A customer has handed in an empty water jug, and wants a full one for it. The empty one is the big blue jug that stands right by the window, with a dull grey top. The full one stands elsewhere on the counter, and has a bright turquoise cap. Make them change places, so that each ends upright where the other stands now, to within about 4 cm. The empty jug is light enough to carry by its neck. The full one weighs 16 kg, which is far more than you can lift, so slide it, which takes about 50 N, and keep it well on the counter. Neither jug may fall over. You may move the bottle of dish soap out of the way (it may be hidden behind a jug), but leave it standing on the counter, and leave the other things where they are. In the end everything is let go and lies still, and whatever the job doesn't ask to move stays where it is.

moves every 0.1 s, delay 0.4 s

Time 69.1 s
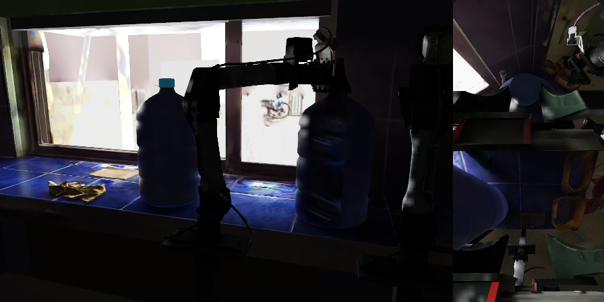C512 R639539502515587547596499471087 L591513536587504549549499413057

L502507501
L501507501
L501507500
L501506500499500502530
L501506500499500502530
L501505501500500502525
L495493500503500499500
L493488499504500499500
L493489498504500499500
L493489498504500498500
L482487492504500498500
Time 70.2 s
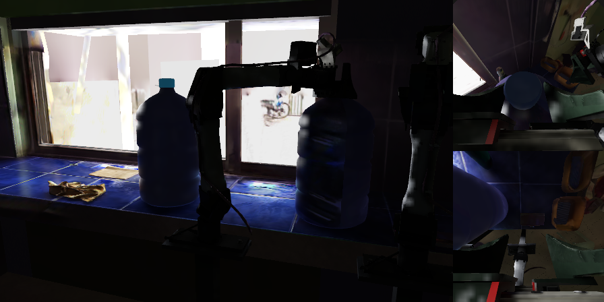C512 R639539502515587547596499471087 L593517536587509548549496413086

L472488487504500497500
L463489485503499497500
L460492486502498498500
L460495487501498499500
L460499494501495500500
L459501500500493500500
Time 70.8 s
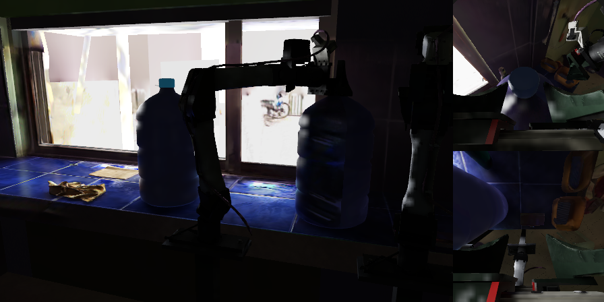C512 R639539502515587547596499471087 L587514533587505549549498413086

L458503503500492500500
L471504505500493501500
L471504509500492501500
L467507513499490502500
L460508515499488502500
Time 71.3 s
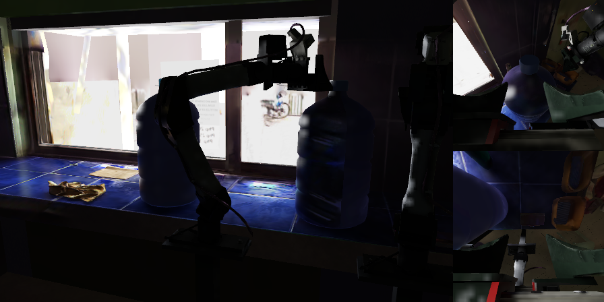C512 R639539502515587547596499471087 L569510527586501551552498414086

L471503510500491501500
L471503511500491501500
L467507515498490502500
L461509517498488502500
L473505510499493501500
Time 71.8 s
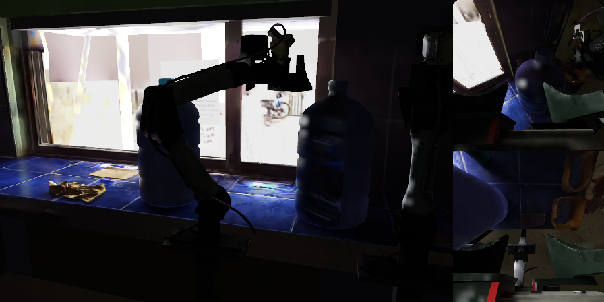C512 R639539502515587547596499471087 L554510529579500561561498421086

L474505508499494501500
L471507511498493502500
L464508513498491502500
L476505508499495501500
L477505507499496501500
